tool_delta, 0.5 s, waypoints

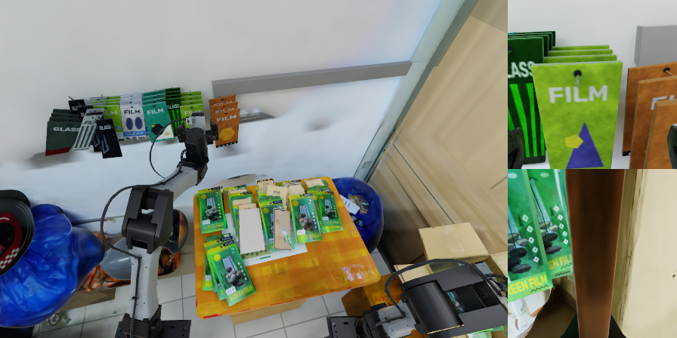R 715 773 154, 70 71 9, 70 -71 8, 8. L -201 621 729, -19 1 98, 98 3 19, 97. Camera 869, 2 77 63, 100 -2 0

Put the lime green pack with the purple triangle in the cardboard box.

R495490521501499499494 L495490520503499502501
